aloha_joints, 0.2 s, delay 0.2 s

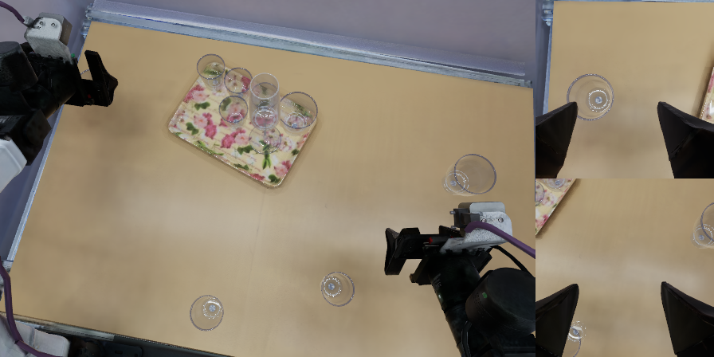R joints 11 58 49 -20 -1 0, 324 -240 208, 84 17 -52, 20 -98 -1, 83. L joints 12 111 81 -2 11 7, 538 400 132, 85 0 -53, 1 -100 1, 82. Camera 234 -11 757, 24 4 -97, 16 -99 0
[0.218, 1.936, 1.419, -0.030, 0.196, 0.116, 0.99, 0.184, 1.021, 0.856, -0.357, -0.018, 0.002, 0.99]

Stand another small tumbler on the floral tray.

[0.263, 2.016, 1.521, -0.077, 0.220, 0.138, 1.00, 0.184, 1.021, 0.856, -0.357, -0.018, 0.002, 0.99]
